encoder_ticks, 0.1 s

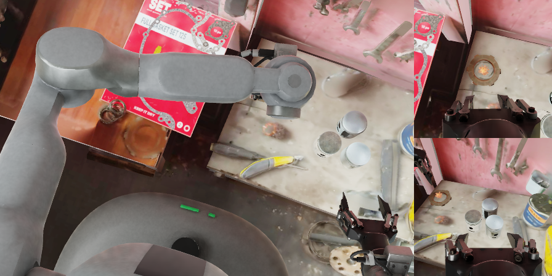R joints -8 -11 -75 135 74 -1 25, 326 -303 201, 67 18 -72, 25 -97 0, 71. L joints -9 -79 61 -78 -148 4 -80, 487 -58 143, 18 4 -98, 22 -97 0, 42. Camera 167 -20 1273, 16 6 -99, 33 -94 0
1957,1923,1194,3580,2891,2035,2329,71,1945,1144,2744,1155,359,2095,1141,42

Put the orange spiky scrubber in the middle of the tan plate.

done
